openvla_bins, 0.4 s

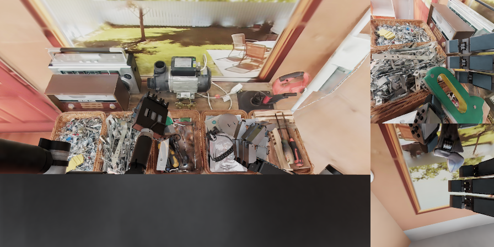R 253 14 589, 36 -93 9, 57 29 77, 48, tips -109 -56 138, -127 -133 131, -86 -133 134, -63 -152 127. L -145 16 745, -49 48 73, -44 -86 26, 34, tips -113 62 134, -118 124 129, -80 125 128, -54 140 121. Base. Head 0 63. Camera 864, 1 -45 -89

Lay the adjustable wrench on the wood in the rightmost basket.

146 130 128 126 129 130 105 128 128 128 128 128 128 128 128 128 128 128 128 139 130 138 126 131 127 72 128 128 128 128 128 128 128 128 128 128 128 128 128 128 128 128 128
